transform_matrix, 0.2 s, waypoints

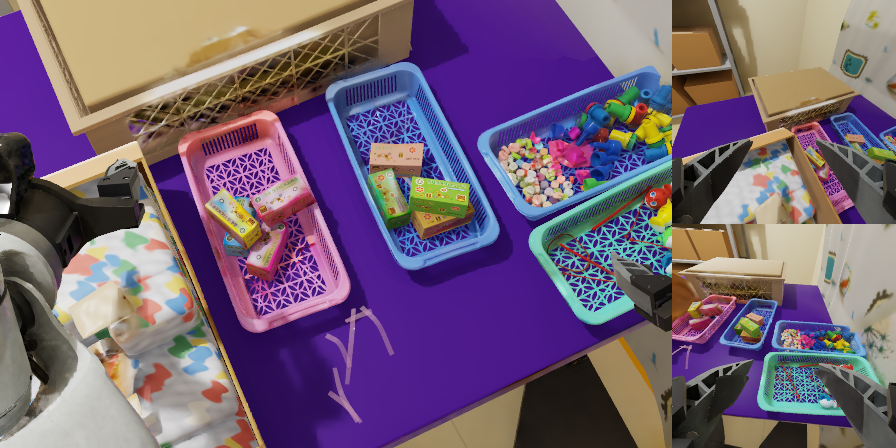R 262 -209 173, 81 12 -58, 15 -99 1, 79. L 460 294 289, 77 -24 -59, -28 -96 4, 79. Camera 66 187 869, 42 -14 -90, -33 -94 -1
right matrix: 0.573 0.151 0.806 0.262 0.096 -0.989 0.117 -0.209 0.814 0.010 -0.581 0.173; gripper: 0.079
left matrix: 0.576 -0.277 0.769 0.460 -0.136 -0.960 -0.243 0.294 0.806 0.035 -0.590 0.289; gripper: 0.079

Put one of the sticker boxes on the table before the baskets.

left matrix: 0.589 -0.322 0.741 0.462 -0.174 -0.946 -0.272 0.285 0.789 0.031 -0.614 0.291
